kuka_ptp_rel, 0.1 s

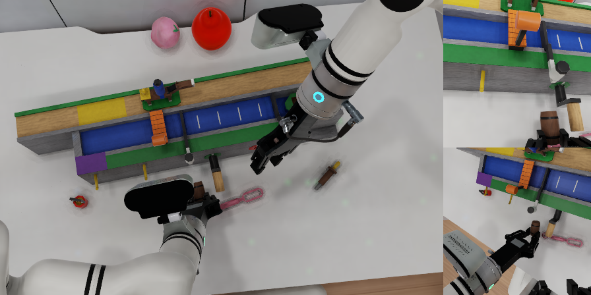R joints 84 76 -143 -56 127 86 14, 308 -38 268, -31 39 -87, 35 -80 -48, 31. L joints -49 -100 163 112 -13 -80 -116, 288 74 80, 46 -13 -88, 9 -98 19, 22. Camera 165 48 932, 25 -3 -97, -12 -99 0

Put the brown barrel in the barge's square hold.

R: PTP_REL {A1 -0.08, A2 -0.11, A3 0.03, A4 -0.14, A5 -0.01, A6 -0.12, A7 0.24}
R: GRIP(31.3)
L: PTP_REL {A1 1.89, A2 0.85, A3 3.25, A4 1.95, A5 6.70, A6 0.73, A7 -0.90}
L: GRIP(0.0)
